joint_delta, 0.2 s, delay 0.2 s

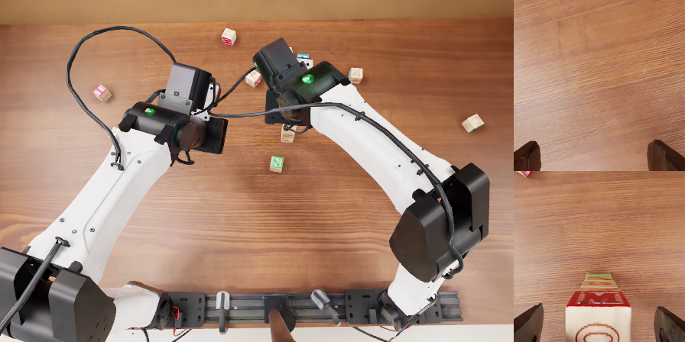R joints 33 113 97 -56 15 35, 404 -44 141, 40 -5 -92, -9 -100 1, 64. L joints -18 90 71 -47 -3 -5, 354 141 146, 40 -10 -91, -24 -97 0, 63. Camera 64 30 787, 30 1 -95, -1 -100 -1

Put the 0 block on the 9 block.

R500500507493500500501 L500500500500500500501
